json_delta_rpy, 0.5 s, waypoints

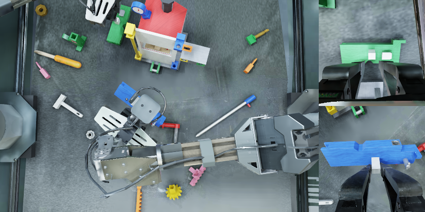R 31 63 101, 47 -18 -86, -59 -79 -16, 13. L 320 131 73, 0 0 -100, 96 -29 1, 21. Camera 2 -2 719, 8 1 -100, -1 -100 -1

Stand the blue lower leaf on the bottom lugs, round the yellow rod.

{"right": {"position": {"x": 70.6, "y": -66.6, "z": -21.8}, "rotation": {"roll": -31.9, "pitch": -28.4, "yaw": 23.6}, "grip": 0.00}, "left": {"position": {"x": 0.0, "y": 0.0, "z": -0.1}, "grip": 0.36}}
